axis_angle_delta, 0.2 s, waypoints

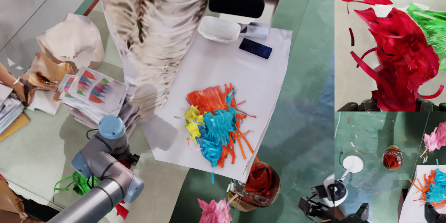R 373 -344 425, 50 -2 -87, 1 100 -1, 88. L 422 274 99, 0 0 -100, 6 100 0, 55. Camera 87 -8 1255, 45 14 -88, 30 -95 0

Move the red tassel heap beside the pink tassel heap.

left position: 1.2 -4.2 -0.6; rotation: -0.04 -0.07 -1.00 1.8; gripper: 1.6
